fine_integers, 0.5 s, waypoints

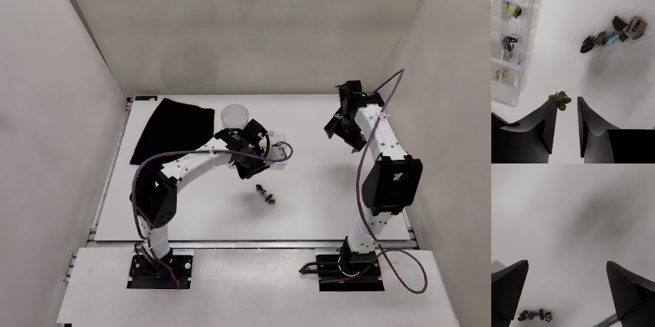R 388 -316 166, 29 -29 -91, -70 -71 1, 86. L 297 18 117, 23 -33 -91, -95 -29 -13, 23. Camera -183 23 954, 52 1 -85, 0 -100 -1
38773,-31602,16570,27041,-11009,5761,8591,29700,1779,11677,23476,-17892,5895,2312

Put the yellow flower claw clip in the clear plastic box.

38755,-31591,16592,27044,-11001,5767,8570,37547,7538,12368,20392,-20918,6617,1619
